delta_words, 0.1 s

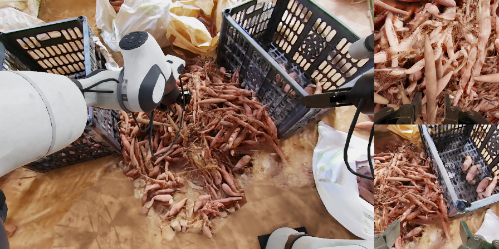R 302 411 254, -11 87 47, 98 2 18, 88. L -51 661 372, 23 97 5, 95 -23 19, 37. Camera 801, -3 91 42, 100 3 0

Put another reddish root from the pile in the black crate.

L left 3 up 1 near 9 tipleft 1 close 1
